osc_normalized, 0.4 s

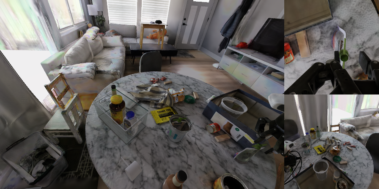R 288 -109 132, -1 0 -100, -85 52 1, 39. Camera 431 387 515, 59 -52 -62, -63 -78 5

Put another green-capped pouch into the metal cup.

[-0.001, 0.000, -0.030, 0.000, 0.000, 0.000, 0.13]
